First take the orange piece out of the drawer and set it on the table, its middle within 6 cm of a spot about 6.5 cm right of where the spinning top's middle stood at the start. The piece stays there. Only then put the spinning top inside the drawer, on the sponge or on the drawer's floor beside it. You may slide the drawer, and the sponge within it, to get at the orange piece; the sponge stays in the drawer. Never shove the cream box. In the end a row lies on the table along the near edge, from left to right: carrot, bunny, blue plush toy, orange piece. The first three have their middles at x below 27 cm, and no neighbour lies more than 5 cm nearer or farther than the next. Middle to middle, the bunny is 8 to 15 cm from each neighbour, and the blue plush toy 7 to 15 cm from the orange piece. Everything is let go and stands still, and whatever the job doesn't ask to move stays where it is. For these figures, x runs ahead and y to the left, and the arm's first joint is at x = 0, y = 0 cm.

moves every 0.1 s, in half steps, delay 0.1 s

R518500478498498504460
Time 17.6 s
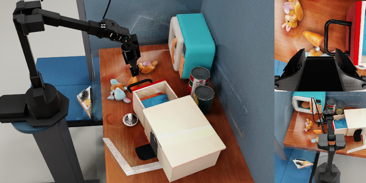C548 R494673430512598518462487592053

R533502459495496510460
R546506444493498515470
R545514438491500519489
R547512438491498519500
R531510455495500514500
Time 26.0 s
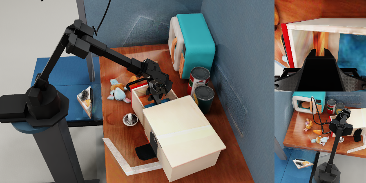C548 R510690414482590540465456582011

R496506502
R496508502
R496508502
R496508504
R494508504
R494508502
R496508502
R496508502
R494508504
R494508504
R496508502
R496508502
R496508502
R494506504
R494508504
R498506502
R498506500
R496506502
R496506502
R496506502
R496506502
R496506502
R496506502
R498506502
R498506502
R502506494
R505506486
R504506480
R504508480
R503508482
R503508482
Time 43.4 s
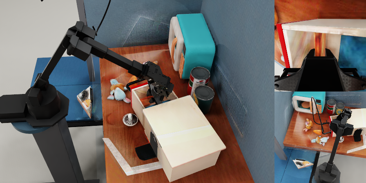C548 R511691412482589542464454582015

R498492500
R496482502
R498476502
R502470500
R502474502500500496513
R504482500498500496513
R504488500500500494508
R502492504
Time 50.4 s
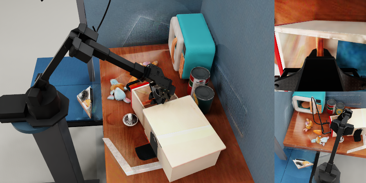C548 R512693411482590540463456582008

R505494484483500493500
R503498488488500495500
R501504492494500498500
R500506494498500498514
R500508494498500498506
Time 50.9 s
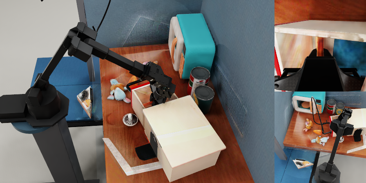C548 R513693409485593534461463584010

R500510496
R500514496
R498512496498502500495
R498510496498502502495
R498508498500502502495
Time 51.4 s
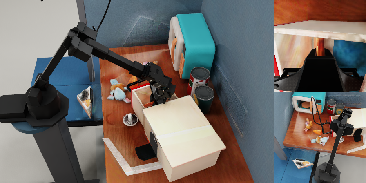C548 R514693408486593533461464585011

R498508498500500502495
R498508498498500502495
R498508498498502502507
R498506498
R498506496
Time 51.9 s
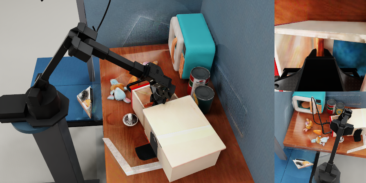C548 R514693408486593533461464585009

R498502498
R496498500
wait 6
R498494500502500500500
R498486502
R496478504496500498500
R496472506492500495500
R497464510485498491500
R495456512481498489500
R493442513473496486500
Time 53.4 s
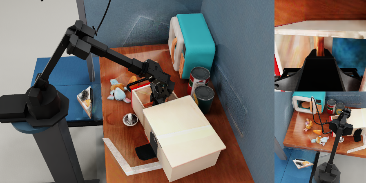C548 R514692408489596526463472588010

R493432513469496482500
R493412511462496481500
R491388515462494479500
R491350515464494479500
R491352515466494481500
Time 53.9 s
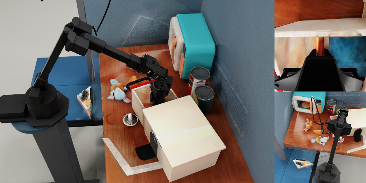C548 R514693407492598516465482592010

R491352515466494481500
R491352513466494481500
R491350515466494481500
R491350515466494481500
R491350515466494481500
R491350515466494481500
R491350515466494481500
R491350515466494481500
R491352515466494481500
R491350515466494481500
R491350515466494481500
R491350515466494481500
R500500500500500500500
hold
R500482504
R500482504
R498482506512494499500
R497482508524488502500
R495476510533492507500
R495474514535496511500
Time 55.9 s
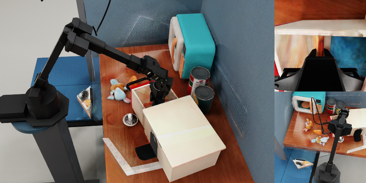C548 R514692408490597522461476589010

R497476512523498508500
R500484504512500503500
R500490502506500500500
R500490502
R502490502
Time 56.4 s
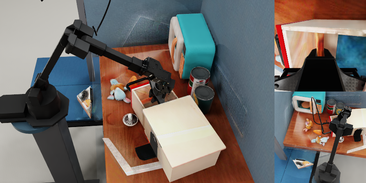C548 R513689410485593533462463585010

R502490502
R502490502
R500490504
R502490502
R502490502
R502490504
R500490502
R500490502
R502490502
R502492502
R500492502
R502490502
R502492502
R502490502
R502490502
R500492502
R502490502
R502492502
R502490502
R500492502
R500492502
R502492502
R499492508
R495492516502500496500
R495486518496500494500
R495484516492500495500
R497470510483498489500
R498460506477498486500
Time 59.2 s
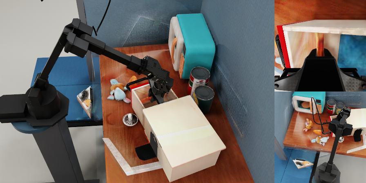C548 R512689411487594531463467587010

R502446502473498484500
R504442502471498482500
R502436500471496482500
R500430502471496482500
R498414506483496487500
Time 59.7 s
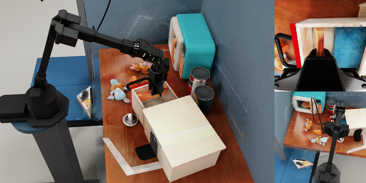C548 R512680410497600505460494592010

R499398508496498494500
R471400490502502496500
R442410477502504494500
R433438469501506492500
R431466467501504492500
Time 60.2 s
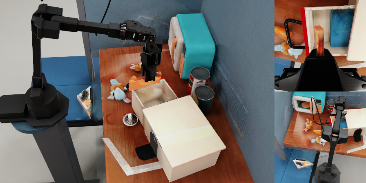C548 R505662408498600500462499593010

R431482469502504494500
R456482479502502494500
R460482479501502492500
R446486476501500492500
R433486469501502492500
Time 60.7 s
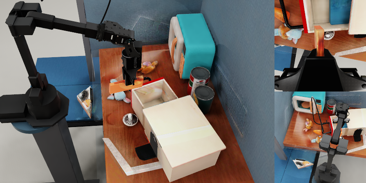C548 R490661401496600500466498594010

R458484479501502490500
R473486466501504492500
R474490448500504494500
R473490440499508492500
R502504444499508492500
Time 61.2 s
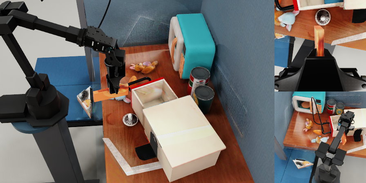C548 R479660392496600501468498595010

R532516447500506494500
R542524451500504496500
R532546467500504496500
R517562485500504496500
R510570495500502498500
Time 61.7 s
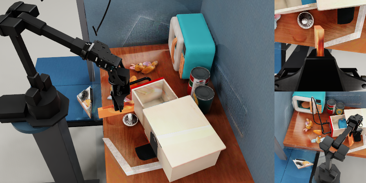C548 R485667381500600500473500596010

R504548500
R502546502502502500500
R504556502
R502564502500504500500
R500540502
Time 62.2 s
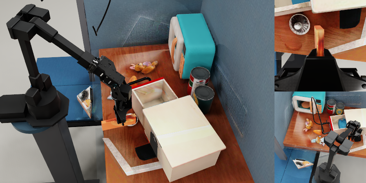C548 R486683381500600500474500596010

R502530502
R506530502
R504534502
R502522504
R502514504
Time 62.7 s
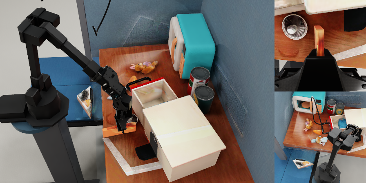C548 R486692381499600500475500597010

R502514502502502498500
R502514502
R502514504
R504512502
R500510502
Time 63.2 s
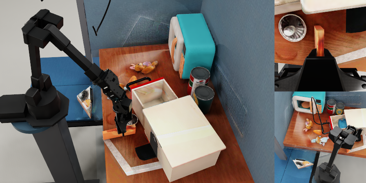C548 R486695381500600500475500597010

R502502502
R506498502500500498500
R504498502500500498515
R504500502502500498515
R504500504502500498509
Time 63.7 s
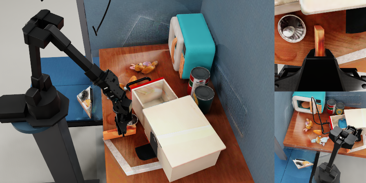C548 R486695381500600500475500597019

R504498502
R504496502
R504496502
R504496502
R504496502
R504496502
R504498502
R504498502
R504498502
R504498502
R504498500
R504496500
R502498502
hold
R504498502
R504498500
R504498500
R504498502
R504498502
R504498502
R504498502
R504498502
hold
R502478500500500496510
R502456500502498494510
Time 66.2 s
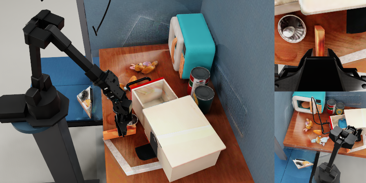C548 R486695381500600500475500597025

R507448511505492482506
R510450523508488471500
R513468541510488469500
R516484549508488471500
R509494533505490484500
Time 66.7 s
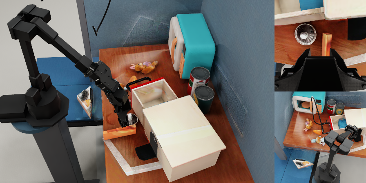C548 R488688386517598507470498595033

R507498534503490484500
R509500531505490482500
R505502534505490486500
R506500520501494490500
R501506510502494494500
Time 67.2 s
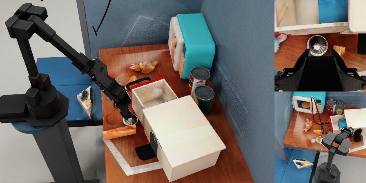C548 R490689393529595513464498593033

R498510504502496496500
R496512500502498496500
R494514498
R494514498
R498506502500498500500
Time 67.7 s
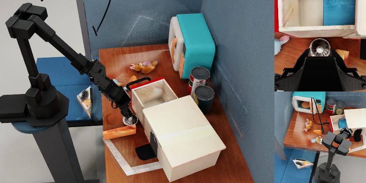C548 R491690395534593515460500592033

R502498504
hold
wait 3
R504516504
R508528505
R508534505
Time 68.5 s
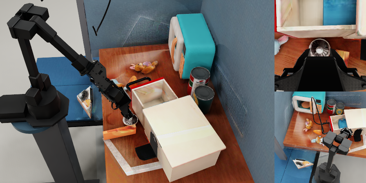C548 R491692395535593515461500592033

R504522506
R505518508
R509514507500498498500
R509516507
R508516505
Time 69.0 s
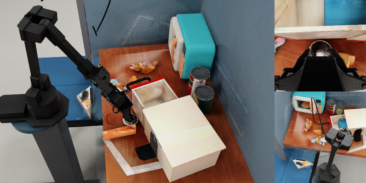C548 R492696396534593516461499592033

R510516505
R508510503
R502504502
R496500498
R498500498500500500494
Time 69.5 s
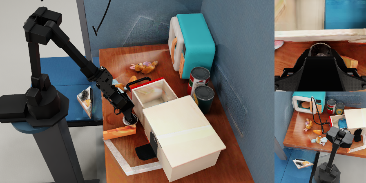C548 R493699396534593516460499592033

R500498498500500500494
R502498500500500500488
R502500500500500500488
R502498500500500498488
R500500500500500500490
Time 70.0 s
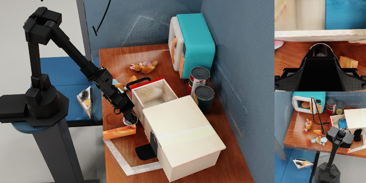C548 R494699396534593516460499591017

R498500500500500500491
R500500500500500500492
R502500500500500500495
R502498500500500500504
hold
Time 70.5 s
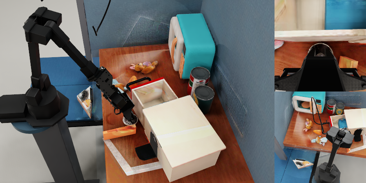C548 R494699396534593516460499591014

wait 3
R500474500
R500448498
R502412498498500496500
R508384495497500492500
R508370497497500490500
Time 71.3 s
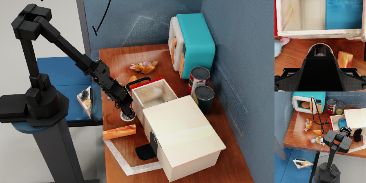C548 R492689396531594516460498592015

R504370498497500492500
R519410515495500492500
R537450531495500492500
R553482536
R566494529
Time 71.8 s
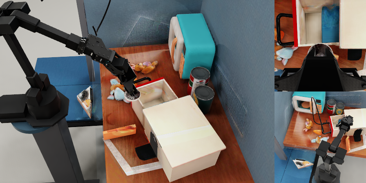C548 R497667399537592512462503592015

R574506520
R549508514
R533532513
R531556512498500502500
R527552510
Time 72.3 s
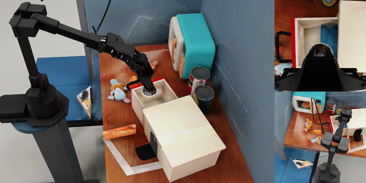C548 R510669402536592513460503592015

R516546501492498499500
R511542491485498493500
R504532494490500497500
R501532492492500501500
R507528487492500497500
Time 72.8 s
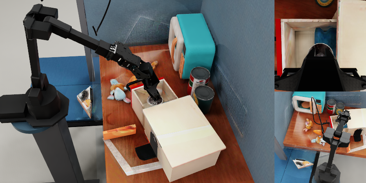C548 R514678400540592506461511591015

R505524490494500498500
R497524492
R497522492
R495524492498502502500
R496522494
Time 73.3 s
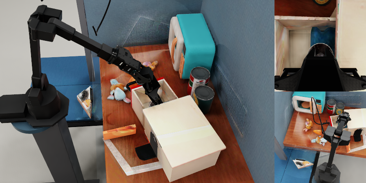C548 R515682399541591503460515590015

R498518496
R500506500
R502496506500498500500
R502498504500498500514
R500500502500500500509
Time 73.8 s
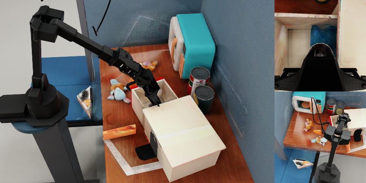C548 R515684399541591502460516590016

R500500500500500500505
hold
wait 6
R496470506
R493440515
R476438524508514499529
